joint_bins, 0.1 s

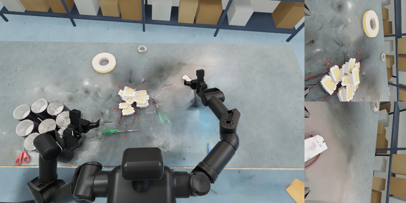R joints 92 -134 -67 -61 -101 6 -1, 715 -339 80, 82 19 -53, 23 -97 0, 106. L joints 15 45 52 -144 102 81 27, 358 321 201, 77 -24 -58, -29 -96 2, 107. Camera 16 -32 1132, 43 -1 -90, 1 -100 1

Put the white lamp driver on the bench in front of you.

132 121 128 139 128 126 135 251 128 128 128 128 128 128 128 255
